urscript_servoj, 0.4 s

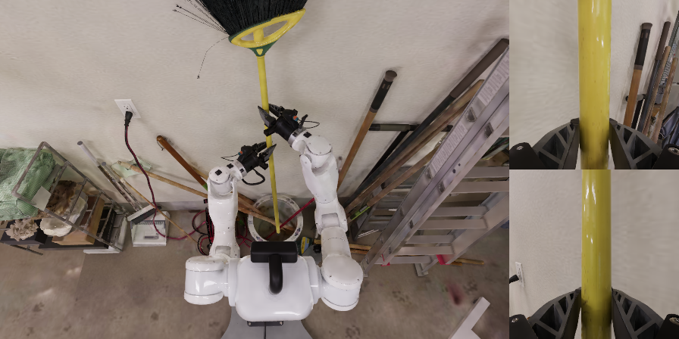R joints -36 -83 74 -104 42 59 2, 560 32 1294, 72 69 3, 69 -72 -4, 24. L joints 69 -93 -89 -113 -7 52 -42, 526 0 1111, 65 -76 0, -74 -64 20, 24. Camera -116 38 2053, 49 2 -87, 3 -100 -1
servoj([-0.6267, -1.4450, 1.2970, -1.8130, 0.7319, 1.0354, 0.0370]) # right
rq_move(182) # right
servoj([1.2075, -1.6282, -1.5620, -1.9685, -0.1163, 0.9112, -0.7344]) # left
rq_move(182) # left

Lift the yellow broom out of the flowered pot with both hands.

servoj([-0.6052, -1.5389, 1.1816, -1.8131, 0.8151, 1.0344, -0.1899]) # right
rq_move(255) # right
servoj([1.2511, -1.5247, -1.6800, -2.0284, -0.1815, 0.9593, -0.8302]) # left
rq_move(255) # left
